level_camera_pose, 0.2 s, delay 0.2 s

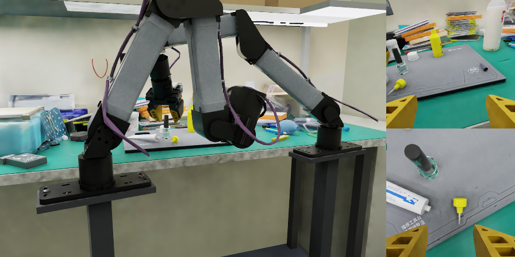R -77 146 908, 10 92 38, 97 0 -26, 40. L 84 154 819, -11 7 99, 99 11 10, 64. Camera 238, 0 19 98, 100 1 0
R481537477510592538597500474040 L521539455489507599599511510064

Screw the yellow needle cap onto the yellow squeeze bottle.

R483542476515585551596501471040 L521538455489507599599511510065
